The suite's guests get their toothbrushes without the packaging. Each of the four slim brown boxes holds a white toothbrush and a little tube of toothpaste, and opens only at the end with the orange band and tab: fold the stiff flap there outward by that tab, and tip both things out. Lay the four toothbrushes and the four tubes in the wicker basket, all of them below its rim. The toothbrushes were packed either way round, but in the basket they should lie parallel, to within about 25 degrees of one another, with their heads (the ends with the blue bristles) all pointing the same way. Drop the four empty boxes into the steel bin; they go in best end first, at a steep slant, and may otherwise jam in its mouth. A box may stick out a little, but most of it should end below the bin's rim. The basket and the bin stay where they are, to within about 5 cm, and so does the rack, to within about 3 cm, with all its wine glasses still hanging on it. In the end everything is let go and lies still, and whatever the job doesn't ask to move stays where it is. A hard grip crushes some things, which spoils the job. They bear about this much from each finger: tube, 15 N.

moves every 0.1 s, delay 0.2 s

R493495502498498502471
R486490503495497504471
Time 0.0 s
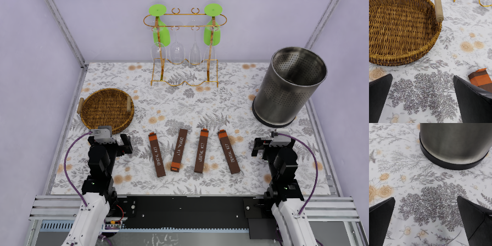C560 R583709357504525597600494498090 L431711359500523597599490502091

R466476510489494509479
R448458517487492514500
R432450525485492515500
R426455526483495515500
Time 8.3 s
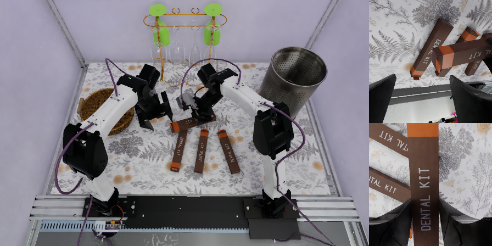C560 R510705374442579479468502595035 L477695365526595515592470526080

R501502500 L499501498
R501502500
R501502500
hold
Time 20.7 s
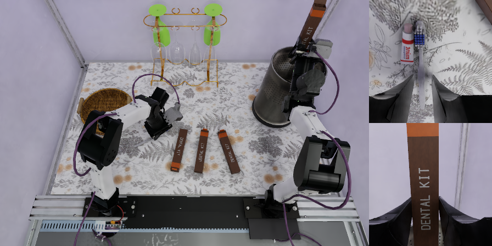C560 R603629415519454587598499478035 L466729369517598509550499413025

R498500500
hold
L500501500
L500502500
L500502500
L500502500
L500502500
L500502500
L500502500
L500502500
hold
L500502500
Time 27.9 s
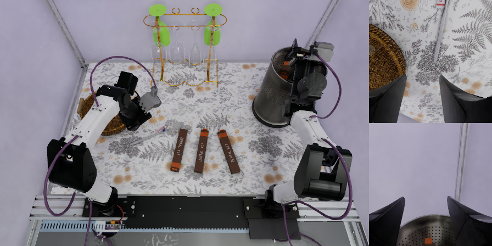C560 R602629411518455588598499479061 L450700367522594527550512414049

L519505508509502495500
L509507509505499497500
L504506508503498499500
L503506506
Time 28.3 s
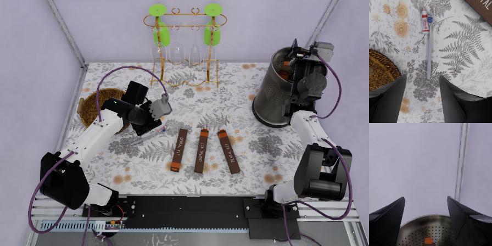C560 R602629411518455588598499479061 L460699366532588536543521412049

L502507504
L501507504
L500507504
L499505503
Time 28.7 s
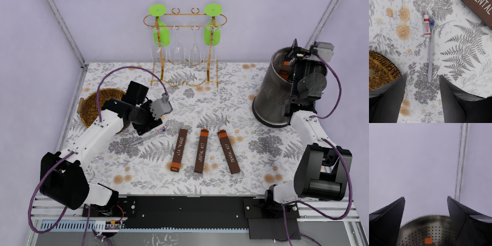C560 R602629411518455588598499479061 L461699366532587537544521413049

L499503502
L499503501
L499502500
L499503500
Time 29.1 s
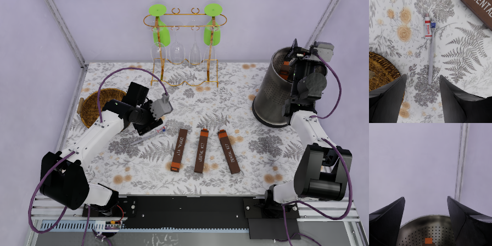C560 R602629411518455588598499479061 L461699367532586539544522413049

L499503500
L499502499
L499502499
hold
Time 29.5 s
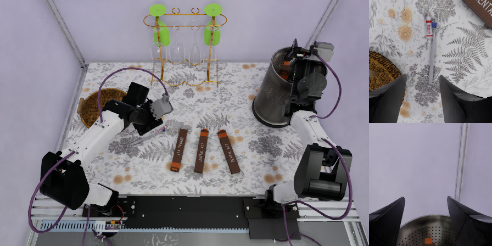C560 R602629411518455588598499479061 L461700367532587539545523413049

hold
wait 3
L500509500497500501476
L500517502494500502476
L501538505487500505482
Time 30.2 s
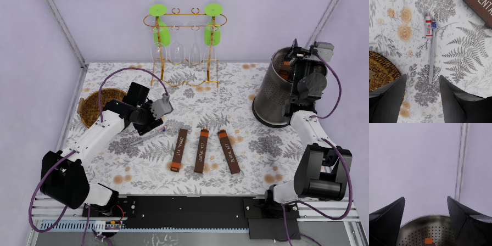C560 R602629411518455588598499479061 L461700367532587539544522413046

L501554508481500507500
L502559508480500508500
L504553509482500507500
L505534510489500504500
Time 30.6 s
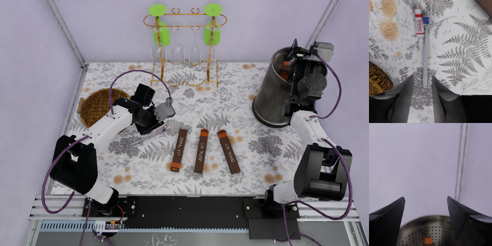C560 R602629411518455588598499479061 L461717367523595520543508410025

L505521511494501502500
L505509509497501500500
L505504509
L505500508
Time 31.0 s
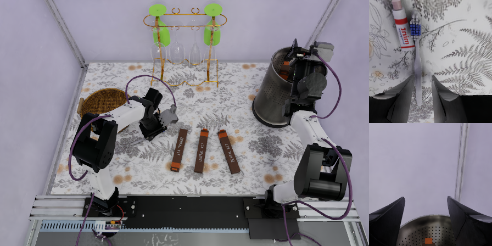C560 R602629411518455588598499479061 L461729368517598506543498410025

L504500506
L504500506
L504500506
L504500506500500499475
L504500506500501499475
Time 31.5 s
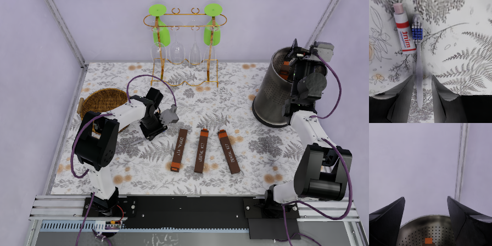C560 R602629411518455588598499479061 L461729368517598507544498410025

L503500504500501499484
L502500502500501499491
L502500501500501499491
L502500501500501499491
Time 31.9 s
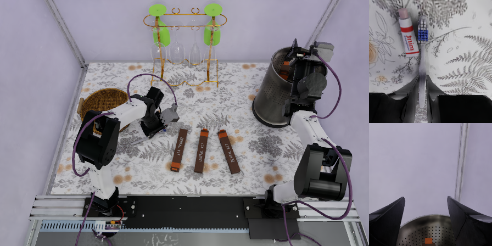C560 R602629411518455588598499479061 L461729369517598507544498410009

L502500501
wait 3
R496505493498499501500 L498492503
R493511487495497502500 L495483504
R484525468489494504500 L482462512501498499491
R476536454484491506500 L467442516501496500491
R468551443478487508500 L446432522502492501491
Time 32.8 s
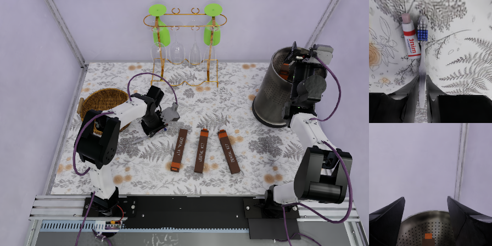C560 R601632407518458589598499479061 L462727372519598507542498409009

R461559440474485510500 L433430522502491502491
R459570442470483511500 L423440519501489502491
R458580444466483511500 L419449519501489502491
R458589446463484510500 L418469520500489502491
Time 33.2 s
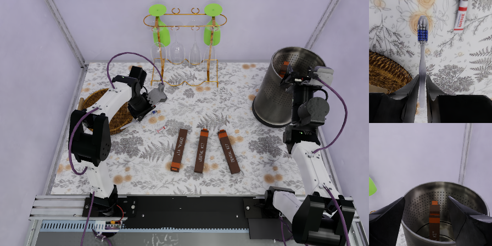C560 R594639387512469594599502488061 L448711384519597515551503414009

R455596447460484508500 L418488521498489503491
R453601450459485505500 L436511519497495502491
R453604452458486502500 L454523517497500502491
R457602458459489498500 L478533514498509501491
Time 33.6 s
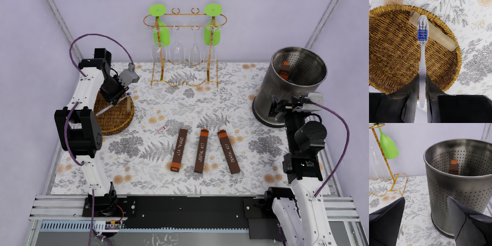C560 R578658366495495600600507505061 L419702397515596524564509424009

R465595462462493495500 L491536518500515501491
R470591467465497490500 L498537518502532500491
R474585470469500488500 L500538515503547500491
R474580472472501486500 L500530509502548500491
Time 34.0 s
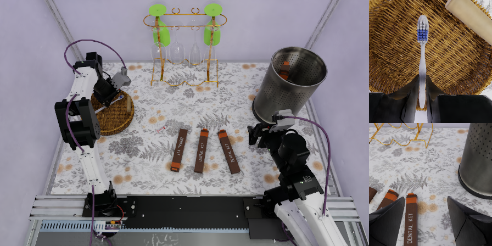C560 R561683353476527593597509523061 L413715402517597518555506417009

R475579475473502484500 L499521504502544500491
R484563481479504486500 L498507500502529500491
R491545488486505490500 L498497499502517500491
R501522496494507495500 L499492497501508499514
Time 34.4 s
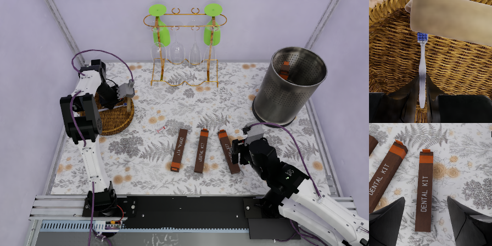C560 R548707344473556579595501532061 L413726406524597511516507402009

R503506501499507499500 L499492495499504499510
R503501503500505500500 L499492494499501499509
R503501502500504499500 L498492494
R503501502500504499500 L498494493
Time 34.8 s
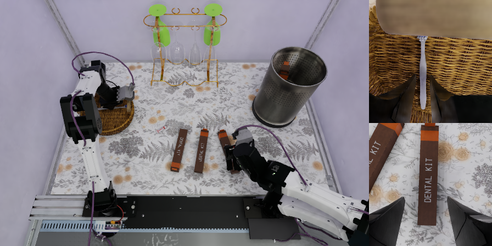C560 R548712342478561576596500529061 L413726407525596511508510401019

R503501502500504499500 L499494493
R503501502500503499500 L501487494
R502500501 L502479495
L510458492501498500500
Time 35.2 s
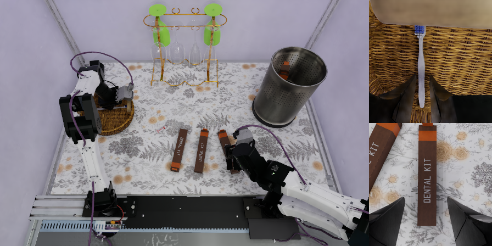C560 R549713342480562576597499526061 L412726405525596509509507401019

L519440489502496500500
L540430482503491499506
L558426476504487498506
L577437470503484497500
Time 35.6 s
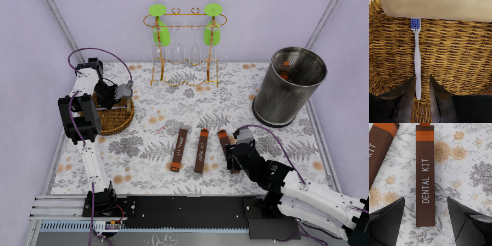C560 R549713343481561577597499525061 L414716403525596509512507401020

L584453465500480496500
L583483462497477494500
L579505464496474493500
L573528469498473492500
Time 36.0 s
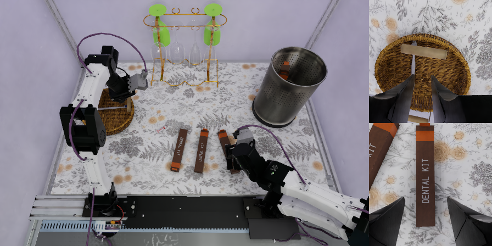C560 R549713343481561577597499525061 L440697395528595516521510403025

L570538478502473492500
L564540488505474492500
L561538496508476492500
L548526505510479493500
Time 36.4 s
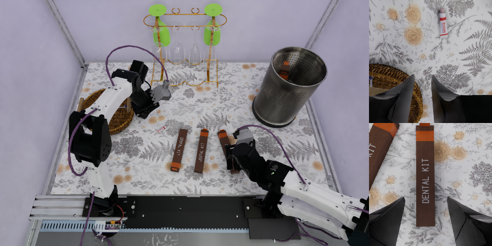C560 R549713343481561577597499525061 L462710380530595511538498408025

L535516509511483494500
L521503514511487496500
L511498515510490497500
L505495513508493498500
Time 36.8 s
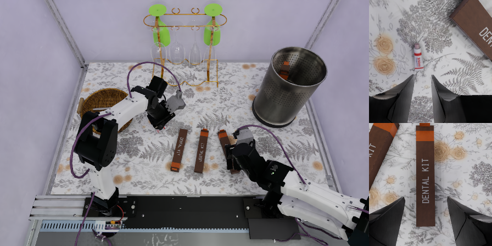C560 R549713343481561577597499525061 L473719376532593515548498412025

L502496510507494499500
L502496507506496500500
L502497506506496500500
L501496505505497500500
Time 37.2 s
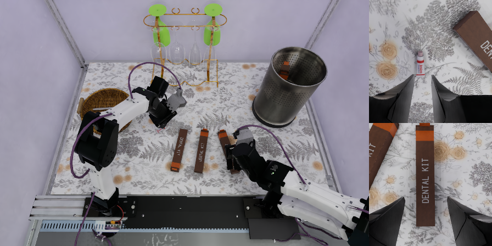C560 R549713343481562576597499525061 L475719379533592520553499415025

L501495505504498500500
L502496504503499500500
L502498501
hold
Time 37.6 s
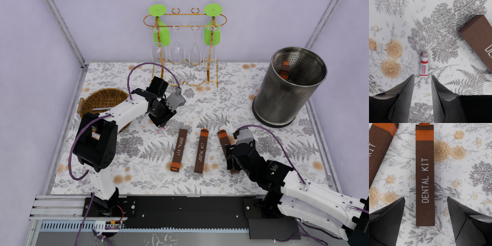C560 R549713343481562576597499525061 L475718380532591525556503417025

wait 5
R499502501502500502500 L500510499497502501500
R499504501504500505500 L500519499495502502500
R499509502510500512500 L500528499493503504500
R500517502515500517500 L500537499490504505500
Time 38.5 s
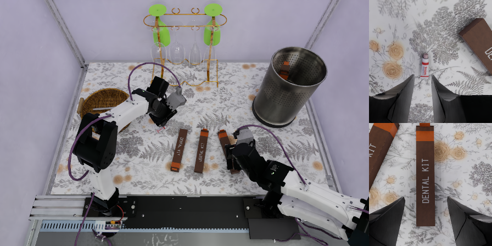C560 R549712343480560577597500525061 L475718380532591526556504417025

R500527502514501516500 L501536499490504505500
R497526505513501514500 L502529501493504503500
R494522507505501505500 L503515502496503501500
R496521507499501497500 L503507503498503500500
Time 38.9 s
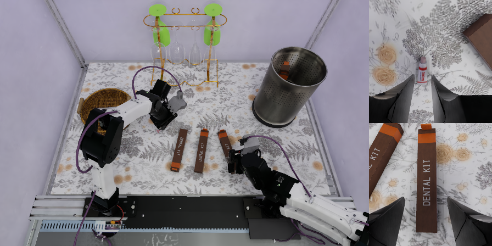C560 R549718342471546584596512527061 L474727379528594518555499417025

R497517507494502490500 L504506503498503500500
R497516506491502487500 L504506503498503500500
R495505508494502491500 L504506503498503500500
R495499508497502494500 L503506503498503500500
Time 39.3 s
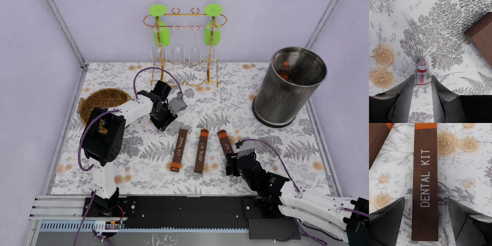C560 R549726342475555580596505526061 L474727379528594518555499416025

R498498506 L503507501498502500500
R500499504 L501506498497502500500
R502500502 L501503498
R502500502
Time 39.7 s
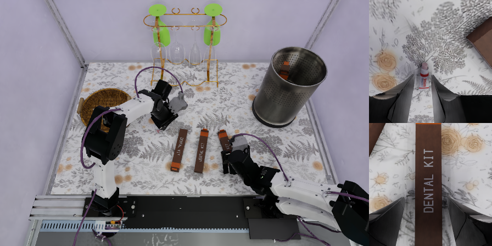C560 R547727343480561577597499526061 L475728380528594517554499416025

R502500503
R503500503
R502499503501501500495 L499501499500499500495
R501498502501501501495 L499500500500499500495
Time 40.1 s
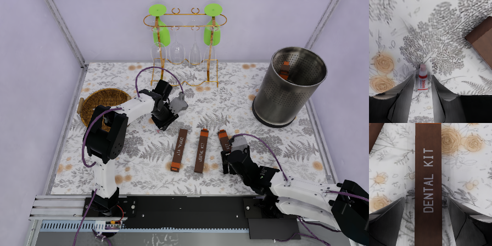C560 R547727343480561577597498526061 L475728380529594515552498415025

R501499502501501501492 L499500500500499500492
R500499501501500501492 L499501500500499500492
R500499501500500500492 L499501500500499500492
R501500500500500500492 L499500500500499500493
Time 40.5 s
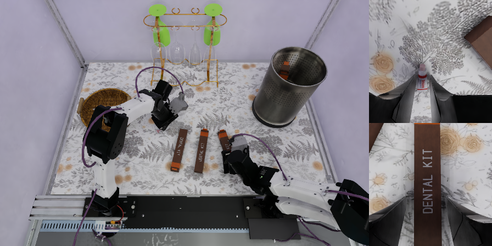C560 R547727344481560577597498525052 L475728380529595515552498415016

R501501499500500500492
R501501499500500500492
R501501499500500500492
R502502499499500499492
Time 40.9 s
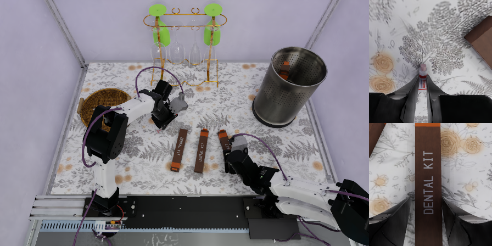C560 R547727344480560578597499525042 L475728380529595515552498415010

R502502499499500499492
R502502499499500499492
R501502499499500499492
R501502499499500499495
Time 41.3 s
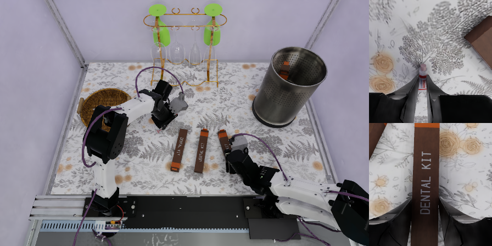C560 R547726344480560578597499525035 L475728380529595515552498415010

R501502499499500499506
R501502499
R501502499
R501502499
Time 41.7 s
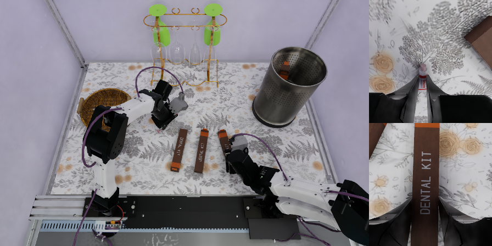C560 R547726344480560578597499525035 L475728380529595515553498415010

R501502499
R501502499
R501502499
R501502499
R501502499
R501502499
R501502499
R501502498
R501502498
R501502499
R501502499
R501502499
R496494499500499500490 L497492501
R492485500 L494484503
R473467501498494498490 L481464510501499500500
R455449504497489498490 L469443516501498500500
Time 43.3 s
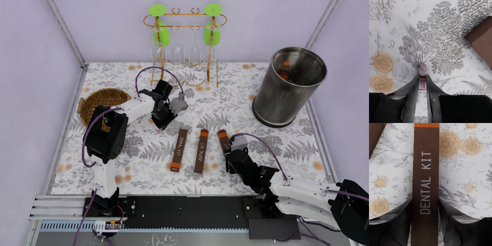C560 R547726344481560577597498525035 L475728380529595515553498415010

R428445507494474498490 L451427528504494499500
R415453507491462497490 L440419533506491499500
R406470503490449495490 L431426530505490499500
R401479500490440496490 L427436526503489499500
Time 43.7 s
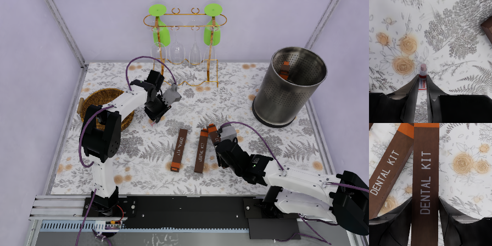C560 R531712348472566570591496540035 L464714388527594520560500420010

R395481500494434502490 L423459526502489499500
R392478502497430508490 L420479527501488499500
R394479502501430515490 L423511529499489499500
R397478501504430520490 L427534531498489499500
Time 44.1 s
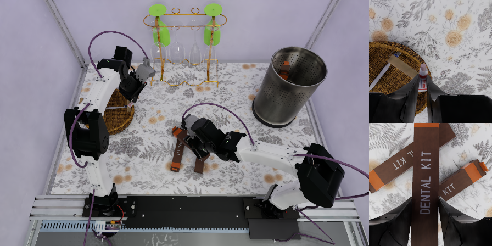C560 R503711350448576538558499582035 L439697400523592533573506432010

R418479497505441521490 L446545530497493499500
R436478495506452521490 L461543533499496499500
R461477491505468517490 L479539535500500499500
R476476491504480514490 L488538534500502499500
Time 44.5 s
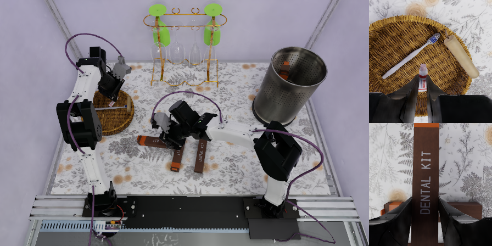C560 R478712353428570502507504600035 L419711405519594528582500443010

R485478493503488511490 L494532528500503498500
R488479495502492509490 L497528522499503498500
R489480497502493509490 L498514515500503498500
R489480498502494508490 L498502512502502499500
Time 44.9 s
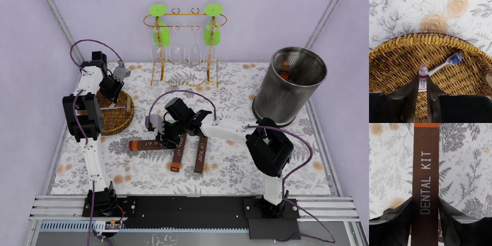C560 R475711351425566494494503600035 L417724412519595524582498443010

R490481499502495508490 L499496509503502499511
R491483501502497507490 L499496507502502499511
R494488501502499505490 L499496507502502499509
R497491502502500503490 L499496507502502499500
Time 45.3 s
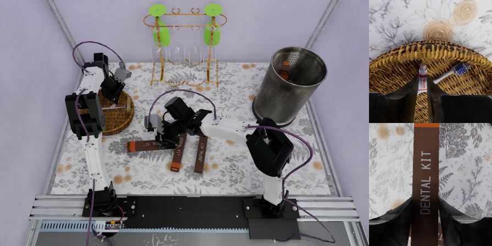C560 R473708350423563490489503599035 L417726413519595524582497443020

R498493502 L499497505502502499500
R499494501
R500494501 L499495496
R500495501 L499486494
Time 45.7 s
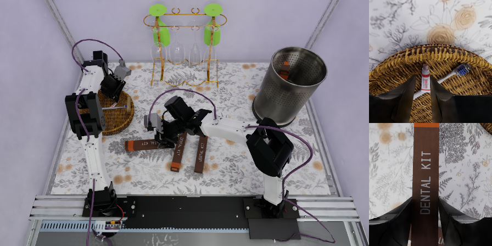C560 R472707351422561490489502599035 L417724416520594526581499442021

R500495501 L503467479497496498500
R500497501 L507449465496492498500
L515445439494485496540
L520441419494479495540
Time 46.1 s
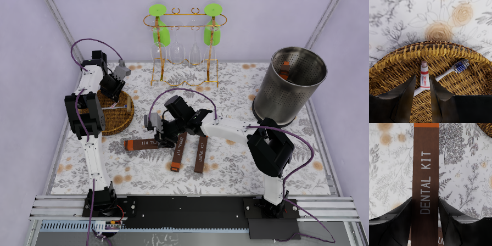C560 R472706351421560490489501599035 L417722413521595523581496442021

L525446405493474494540
L526455407493471493521
L528466409491470493516
L528474408489469492506
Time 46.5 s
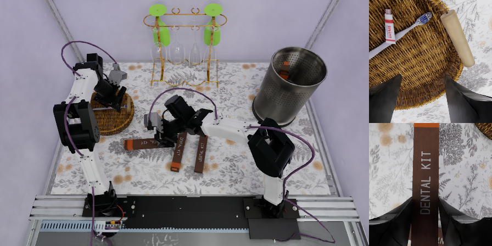C560 R472706351421560490489501599035 L422706387521595521590489459073

L528477410488470492500
L528477412489472493500
L524481430491477494500
L520488445492482495500
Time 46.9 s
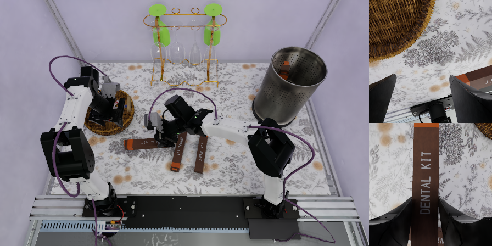C560 R472706351421560491489501599035 L428699365522596519597481482079

L513496466493488497500
L509502479493492498500
L506504486494495499500
L505503489496497499500
